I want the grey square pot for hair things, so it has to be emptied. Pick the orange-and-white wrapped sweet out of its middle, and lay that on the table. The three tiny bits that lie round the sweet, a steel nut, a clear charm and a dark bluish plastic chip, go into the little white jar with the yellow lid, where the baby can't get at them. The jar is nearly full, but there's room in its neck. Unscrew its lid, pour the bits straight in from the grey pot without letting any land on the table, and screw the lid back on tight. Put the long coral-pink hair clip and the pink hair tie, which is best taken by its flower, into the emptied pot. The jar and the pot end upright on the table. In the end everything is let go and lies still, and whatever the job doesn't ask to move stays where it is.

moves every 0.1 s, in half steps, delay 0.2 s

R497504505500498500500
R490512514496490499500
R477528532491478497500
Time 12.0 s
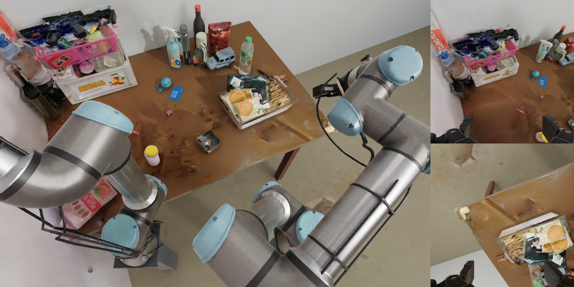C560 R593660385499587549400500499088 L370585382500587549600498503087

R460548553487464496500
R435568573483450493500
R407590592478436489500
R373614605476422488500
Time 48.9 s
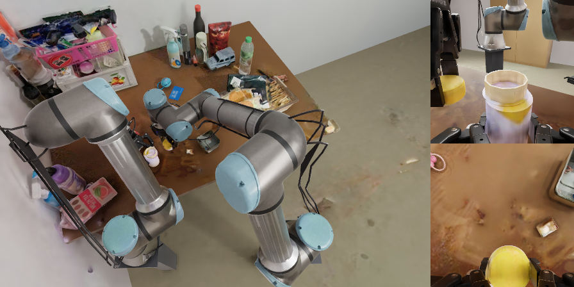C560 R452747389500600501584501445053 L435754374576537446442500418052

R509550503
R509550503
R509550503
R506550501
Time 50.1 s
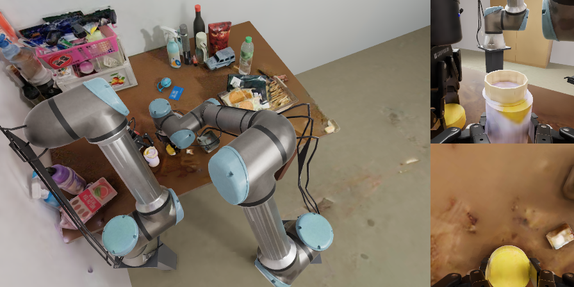C560 R453761390500600501584501445053 L435754374576537446442500418052

R504508499498500498511
R502506500500500500511
R502494500500500500508
R502484500
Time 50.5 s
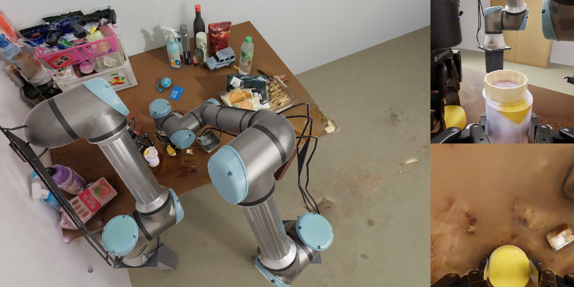C560 R453762390500600500584500445060 L435754374576537446442500418052

R502474500500500500477
R502464500500500500477
R500458500500500500460
R500456500500500500460
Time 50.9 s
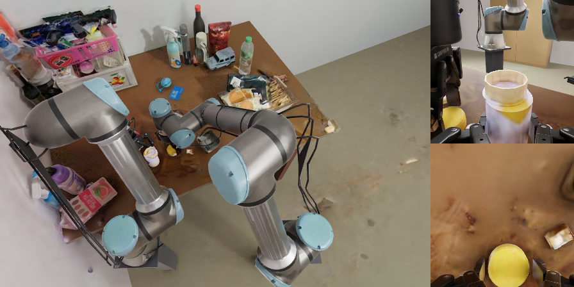C560 R453760390500600500584500445064 L435754374576537446442500418052

R500456500500500500468
R500456500500500500477
R500468500500500500491
R500478500500500500494
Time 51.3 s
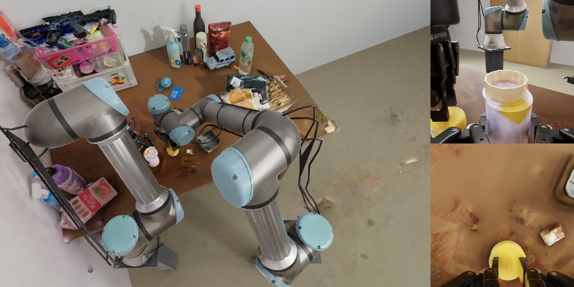C560 R453755390500600500584500445026 L435754374576537446442500418052

R500488500
R500494500
hold
hold
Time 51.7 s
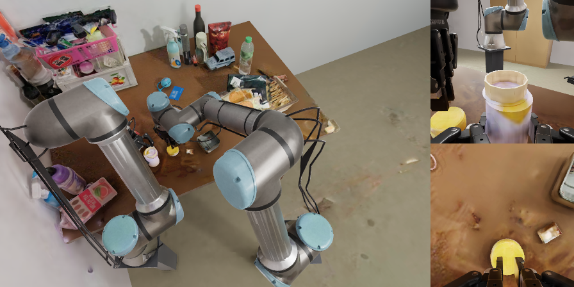C560 R453752390500600500584500445018 L435754374576537446442500418052

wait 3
R509504503501504496500
R532510509505512483500
R564514520513522468500
R596514531522534450500
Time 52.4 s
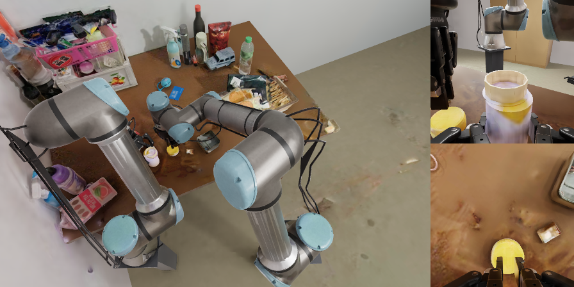C560 R453751390500600500583500445018 L435754374576537446442500418052

R624506543534542436500
R638490553545546426500
R639472561553546425500
R627456563557540428500
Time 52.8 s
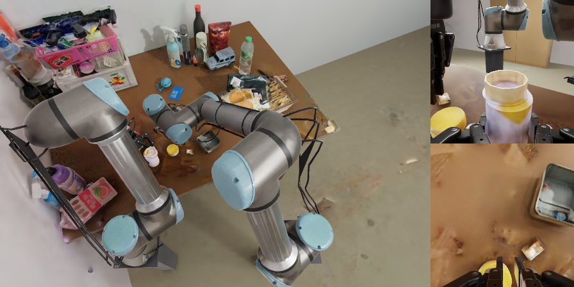C560 R464753394519598507575490434018 L435754374576537446442500418052

R604450558555532439500
R576454547545522454500
R547468531530514471500
R527480518518508483500
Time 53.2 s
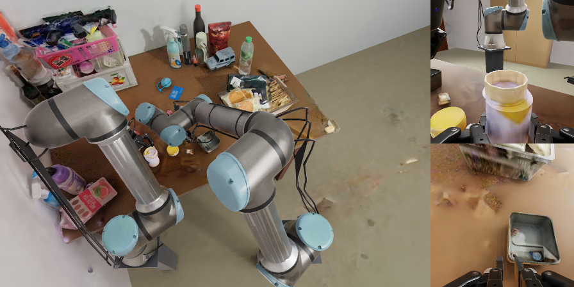C560 R479749401549584522558487420018 L435754374576537446442500418052

R514490510509504491500
R507498505503502495500
R502500502
hold
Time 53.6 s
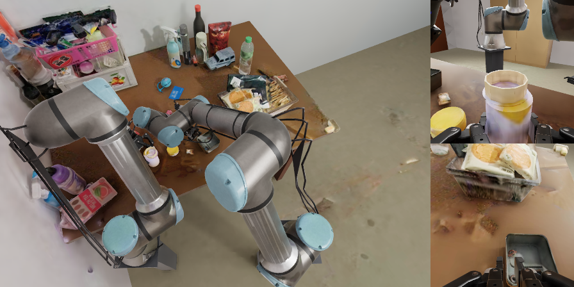C560 R484745404558577527553490416018 L435754374576537446442500418052

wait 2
R507510503
R511516504
R515522508
R522528509
R519524507
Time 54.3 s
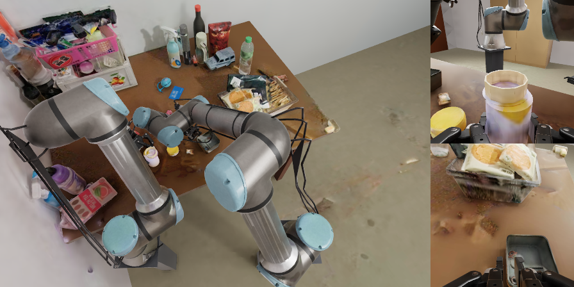C560 R484746404558577527553490416018 L435754374576537446442500418052

R519524507
R517522507
R517520507
R515520508
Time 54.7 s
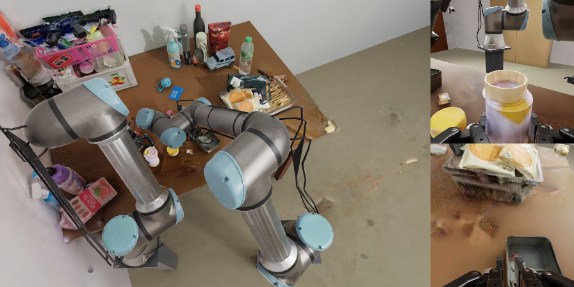C560 R486748405558577527553490416018 L435754374576537446442500418052

R515520506
R515518506
R515516506
R513516504
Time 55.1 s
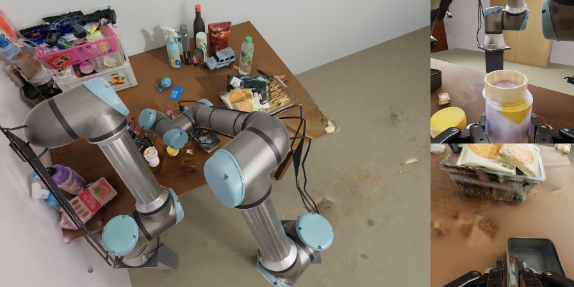C560 R488750406558577527553490416018 L435754374576537446442500418052

R513514504
R511514504
R511512504
R511512502
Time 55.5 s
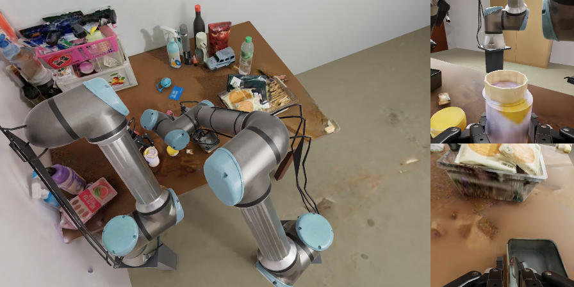C560 R489752407558577527553490416018 L435754374576537446442500418052

R511512502
R509510503
R509508503
R509508503
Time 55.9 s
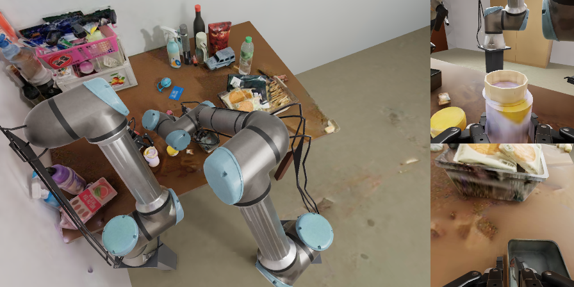C560 R490753407558577527553490416018 L435754374576537446442500418052

R509508503
R509508503
R508508501
R506508501
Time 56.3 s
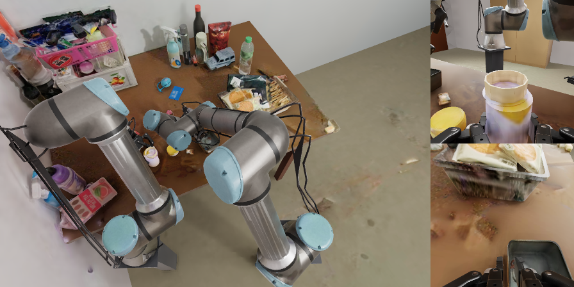C560 R491754408558577527553490416018 L435754374576537446442500418052

R506510501
R507510503
R509510503
R507508503
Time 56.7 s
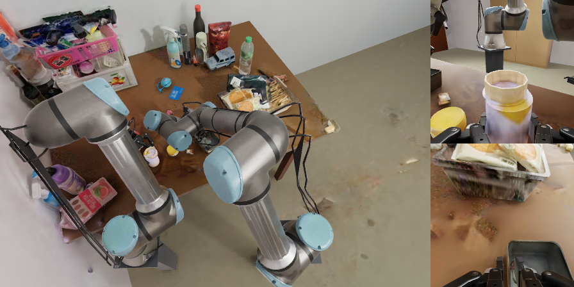C560 R491755408558577527553490416018 L435754374576537446442500418052

R506506501
R504504501
R504504499
R504502499
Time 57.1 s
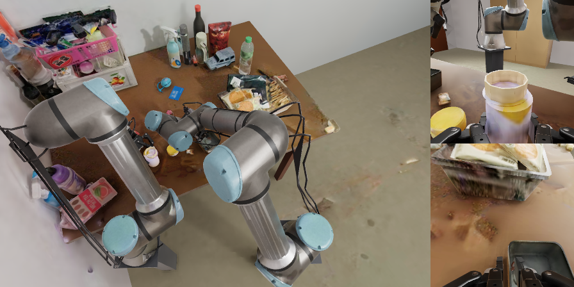C560 R492756408558577527553490416018 L435754374576537446442500418052

R504502499
R504502499
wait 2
R502502500500500500482
R502500500500500500482
R500500500502500500482
hold
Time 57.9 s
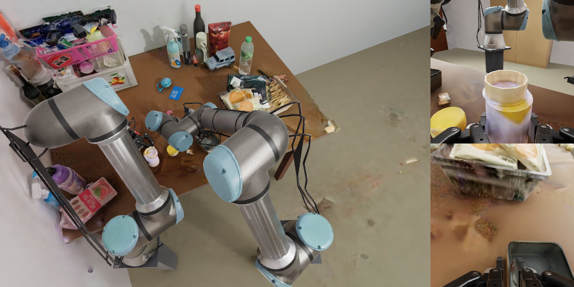C560 R492756408558576527553489416018 L435754374576537446442500418052

R500500500502500500495
hold
hold
hold
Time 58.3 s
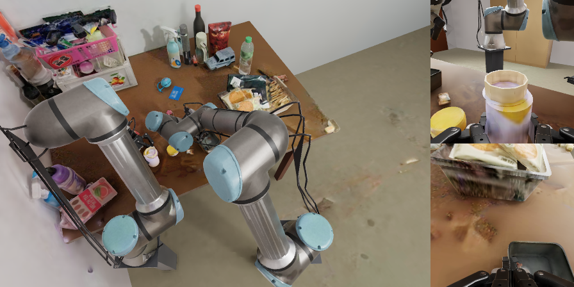C560 R492756408559576528553490416004 L435754374576537446442500418052

R498490498
R498480498
R498470498
R498460500
R496456503
R498454502
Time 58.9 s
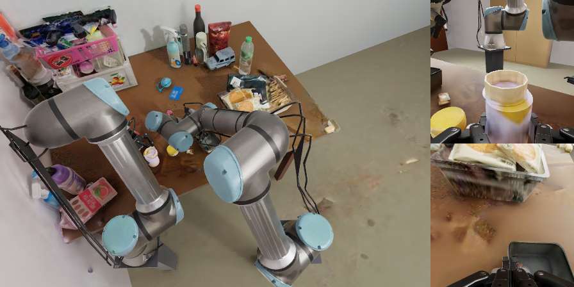C560 R492755408559576528553490416004 L435754374576537446442500418052

R498454502
R498454502
R498464502
R498474502
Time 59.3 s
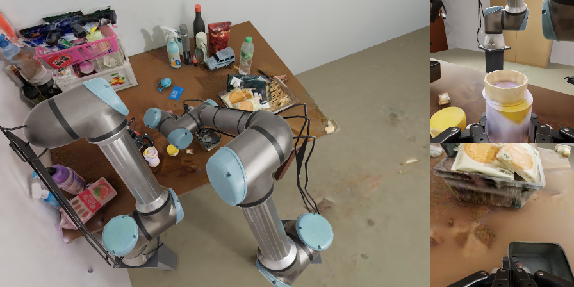C560 R492751408559576528553490416004 L435754374576537446442500418052

R498482502
R498488502
R498492502
R498496502
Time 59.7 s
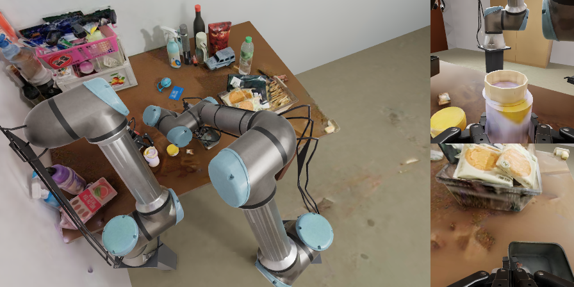C560 R492747408559576528553490416004 L435754374576537446442500418052

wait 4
R498502498498498500497
R491502493492496503497
R481504485485490506497
R468504475476484512497
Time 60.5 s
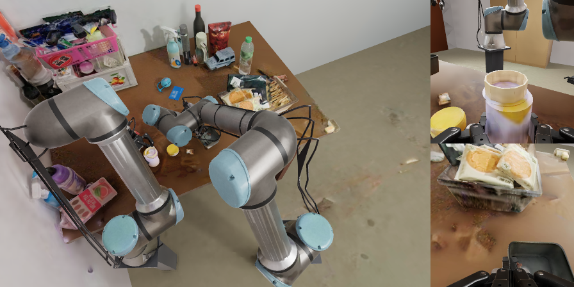C560 R492746408558576528553490416004 L435754374576537446442500418052

R454502465466476515497
R438500453457468521497
R422494443450460528497
R407488434444452533497
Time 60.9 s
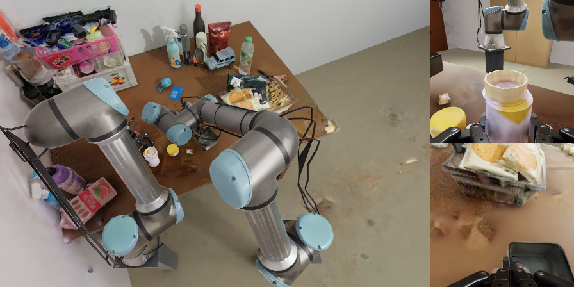C560 R489746406554581524559485421004 L435754374576537446442500418052

R391478426441444540497
R380468418440438546497
R369454411441430552497
R360440407442424558497
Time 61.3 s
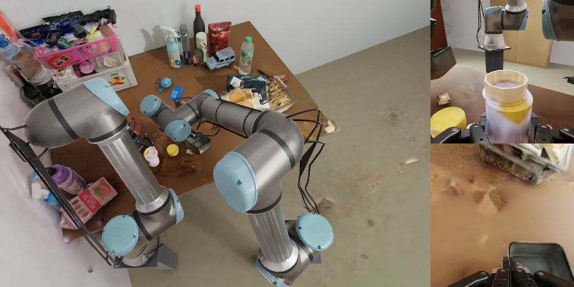C560 R478745398539591513575477438004 L435754374576537446442500418052

R355426403447420563497
R351410402452418566497
R353396400458416569497
R357384401467418572497
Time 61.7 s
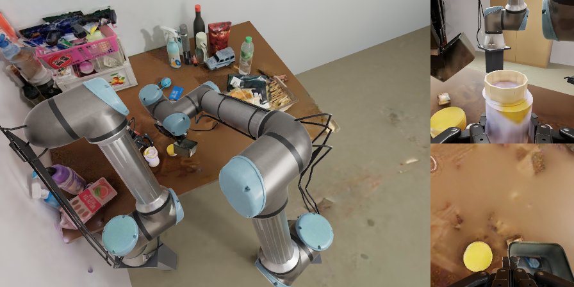C560 R461739387515599498594485469004 L435754374576537446442500418052

R363376404473420573497
R372370409479424574497
R383370415485428571497
R396372421488436567497
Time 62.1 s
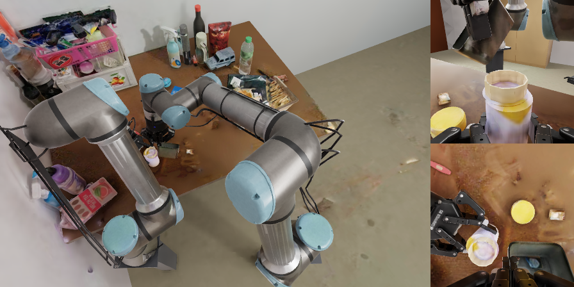C560 R444726376488598482599512503004 L435754374576537446442500418052

R412380431492444562497
R428394441494454554497
R444412454497464543497
R460436468499474531497
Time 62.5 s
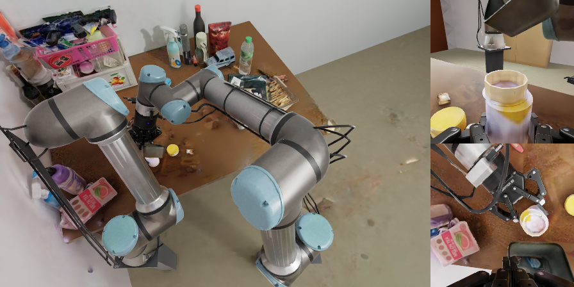C560 R431711366468590471587540528004 L435754374576537446442500418052

R475458480499484520497
R486476488500490512497
R493488493501494506497
R497494496
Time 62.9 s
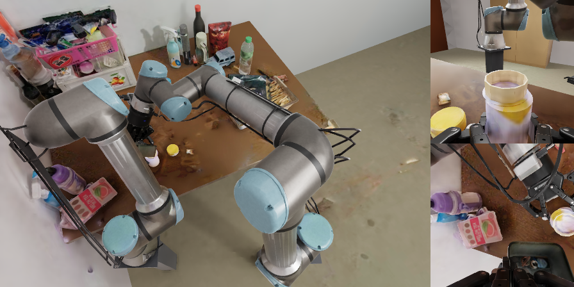C560 R425702362459584465576553538004 L435754374576537446442500418052

hold
hold
hold
hold
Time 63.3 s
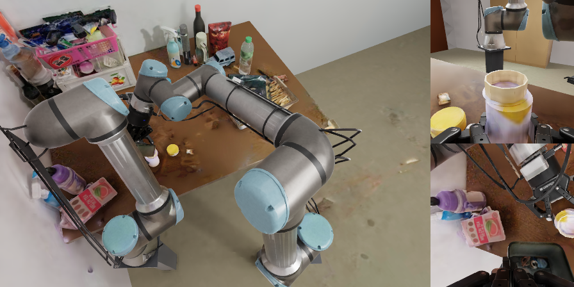C560 R425701361458584465575554539004 L435754374576537446442500418052

R500508500494500501497
R501516504488500500497
R499524506482500501497
R500532512480502501497
R500536512478502501497
R500536512478502501497
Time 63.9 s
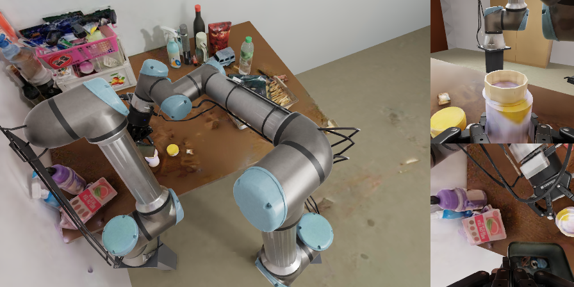C560 R425702361458582462574556537004 L435754374576537446442500418052

R502540514476500502497
R502540514476500502497
R502544514476500502497
R502546514478500501497
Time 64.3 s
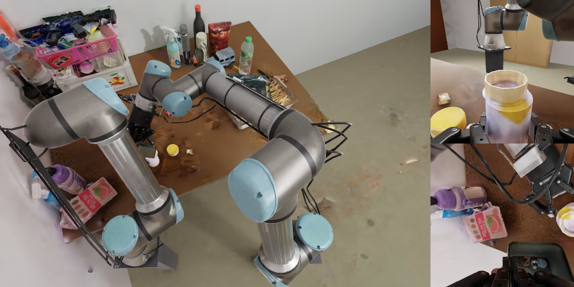C560 R425706362457578455574559532004 L435754374576537446442500418052

R500540512482500501497
R500540510482500501497
R500542510482500501497
R502536510486502500497
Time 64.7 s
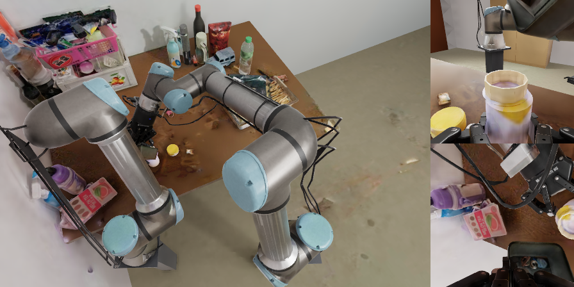C560 R425711364457573448573562527004 L435754374576537446442500418052

R502538510484502501497
R502540512482502501497
R500540514480500501497
R500540514478500501497
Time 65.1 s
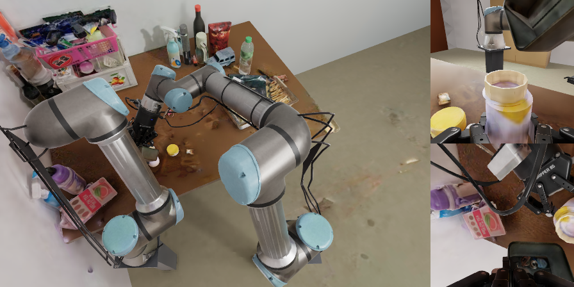C560 R425715365456570443573564523004 L435754374576537446442500418052

R501528518470500503497
R501516522464500502497
R502508526460500502497
R502502528458502503497
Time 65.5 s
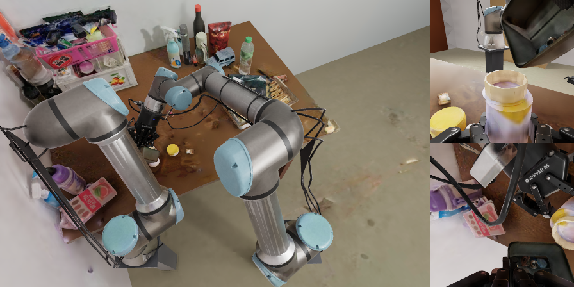C560 R425719366456564437573567517004 L435754374576537446442500418052

R501502522468502501497
R501502518472502502497
R502502514478502501497
R502502514480500501497
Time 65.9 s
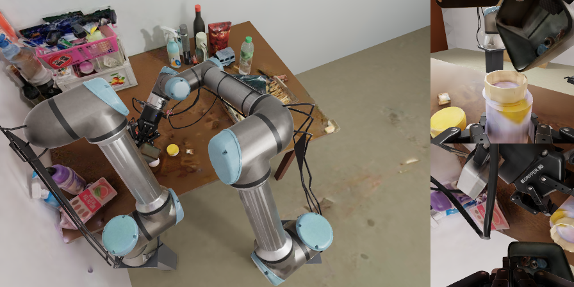C560 R425719369455553428572569506004 L435754374576537446442500418052

R502502514480500501497
R502502514482500501497
R502502514482500501497
R500504514482502501497
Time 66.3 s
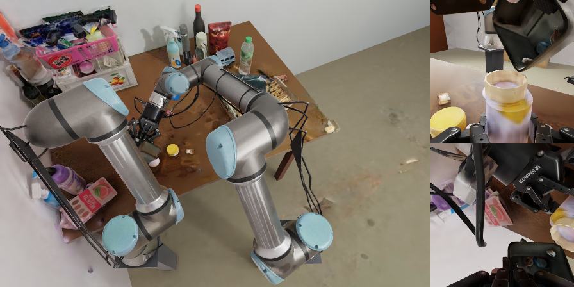C560 R425719370455546423572570500004 L435754374576537446442500418052

R500504514480502501497
R500504514480502501497
R502504514480500501497
R502504514480500501497
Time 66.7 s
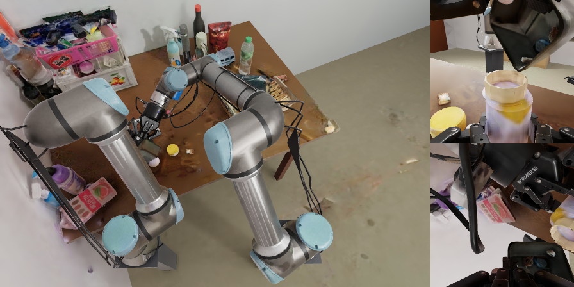C560 R425719372455540420571570494004 L435754374576537446442500418052

R502504512482500501497
R502506510486500500497
R502506510486500500497
R502506510488502500497
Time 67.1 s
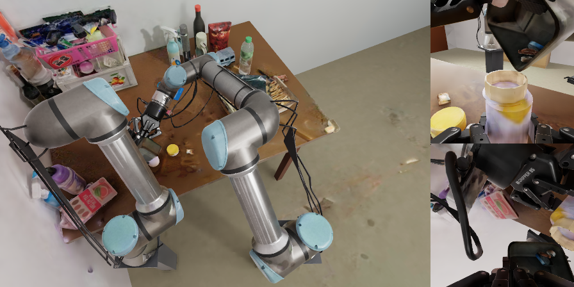C560 R426719373455533417571570489004 L435754374576537446442500418052

R502506510488502500497
R502506510488502500497
R500506510488500500497
R500504510488500500497
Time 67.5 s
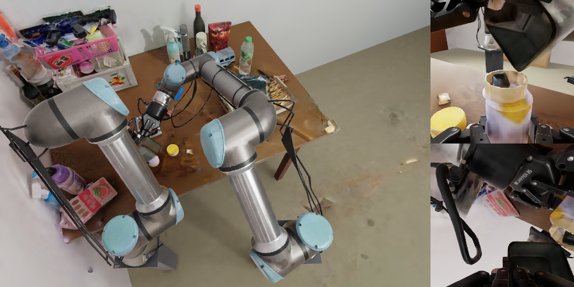C560 R426719374454529416571569485004 L435754374576537446442500418052

R500504510488500500497
R502506510486500500497
R502506510486500502497
R502506510486502502497
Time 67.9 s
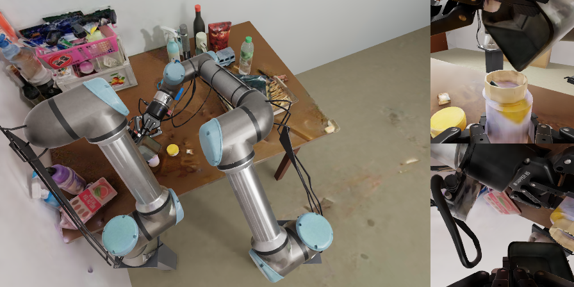C560 R426719375455525414571569482004 L435754374576537446442500418052

R502506510486502502497
R502506510488502500497
R501506508490500500497
R501506506494500499497
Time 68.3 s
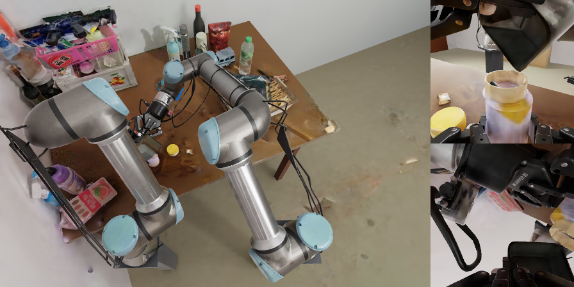C560 R426719376454519413570568478004 L435754374576537446442500418052

R501506504
R500506502
R500506502
R500506502
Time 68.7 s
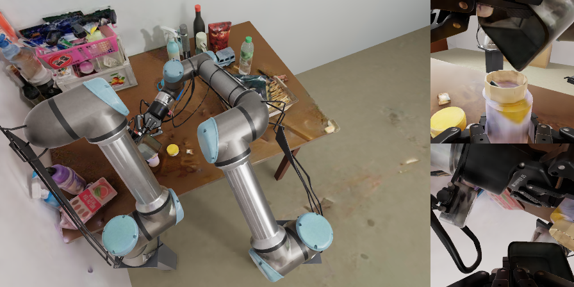C560 R426719376454517413570567476004 L435754374576537446442500418052

R500504502
R500504502
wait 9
R501490494510500500497
R500480488520500499497
R499470482528500498497
R499468482528500498497
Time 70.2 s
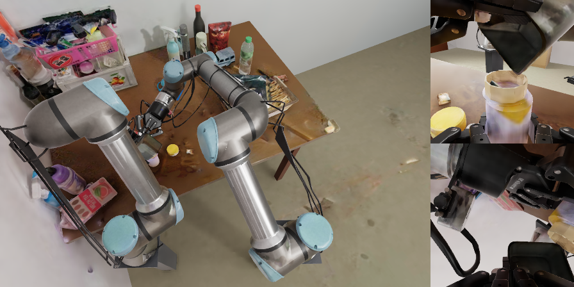C560 R426720377454518413570567477004 L435754374576537446442500418052

R499466478530500497497
R498464476532500499497
R498462474536500498497
R499468478530500499497
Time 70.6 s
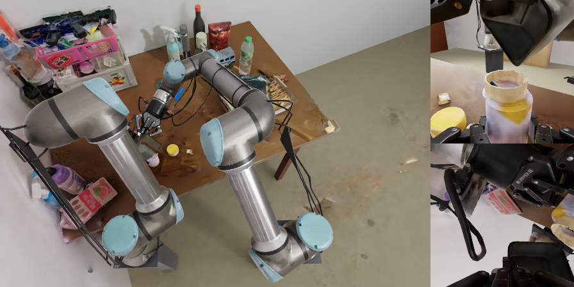C560 R426717375454528416571569484004 L435754374576537446442500418052

R499468478532500499497
R498466476534500499497
R498464474538500498497
R498462472542500497497
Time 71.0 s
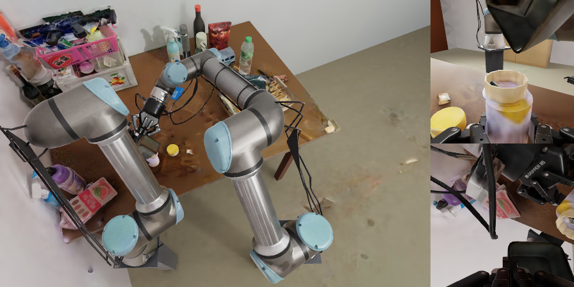C560 R426713372455539420571570494004 L435754374576537446442500418052

R497462470544500497497
R498464472542500497497
R498464472542500497497
R498462472542500497497
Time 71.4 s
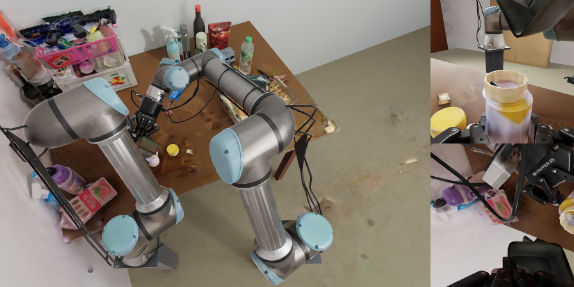C560 R426709369455553428572569505004 L435754374576537446442500418052

R498460474542500497497
R498458474542500497497
R498456476540500498497
R498456476540500498497
